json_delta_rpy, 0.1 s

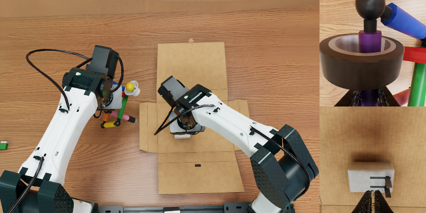R 262 -44 61, 3 2 -100, 4 -100 -2, 0. L 323 189 157, 24 7 -97, 1 -100 -8, 14. Camera 20 33 895, 36 0 -93, -3 -100 -1

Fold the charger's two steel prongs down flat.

{"right": {"position": {"x": -1.9, "y": -2.5, "z": -0.8}, "rotation": {"roll": -0.4, "pitch": 0.4, "yaw": 0.0}}, "left": {"grip": 0.00}}
